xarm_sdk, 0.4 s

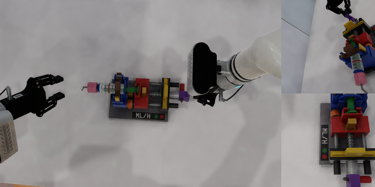R 384 -123 72, 1 26 -97, 100 -3 0, 15. L 363 207 135, 54 -62 -56, -71 1 -70, 36. Camera 158 9 917, 25 1 -97, 4 -100 0
right.set_servo_cartesian([383.7, -122.7, 71.6, -180.0, -14.9, 88.4])
right.set_gripper_position(195)
left.set_servo_cartesian([362.8, 207.5, 135.2, -128.7, -26.0, -119.4])
left.set_gripper_position(483)

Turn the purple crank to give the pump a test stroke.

right.set_servo_cartesian([355.2, -123.1, 50.1, -179.9, -15.0, 88.5])
right.set_gripper_position(144)
left.set_servo_cartesian([362.9, 207.4, 135.3, -128.6, -26.0, -119.5])
left.set_gripper_position(502)
